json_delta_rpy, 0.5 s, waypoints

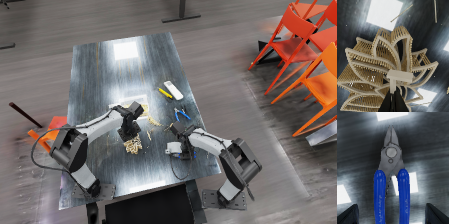R 205 -123 29, 0 -1 -100, 100 10 0, 61. L 266 162 63, 1 -1 -100, 60 -80 2, 2. Camera -110 -42 949, 53 2 -85, 6 -100 1

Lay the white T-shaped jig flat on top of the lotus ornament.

{"right": {"position": {"x": -2.0, "y": -0.1, "z": -12.0}, "rotation": {"roll": -0.2, "pitch": 0.2, "yaw": -0.6}, "grip": 0.61}, "left": {"position": {"x": -6.2, "y": 3.6, "z": -12.0}, "rotation": {"roll": 1.0, "pitch": 1.3, "yaw": -0.1}, "grip": 0.00}}
